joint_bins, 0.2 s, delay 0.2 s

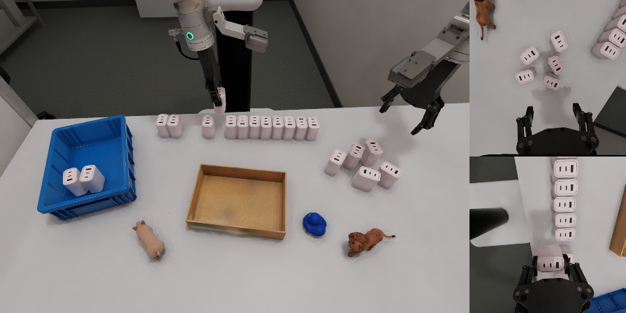R joints 77 33 -102 -104 44 62 29, 338 -40 106, 1 17 -98, 100 -4 0, 43. L joints -55 59 61 -79 -3 46 -74, 461 360 133, 9 -15 -99, -86 -51 0, 72. Camera 848 7 510, -61 -1 -79, 0 100 -2

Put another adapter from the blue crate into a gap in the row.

127 123 120 138 131 118 122 113 128 128 128 128 128 128 128 255
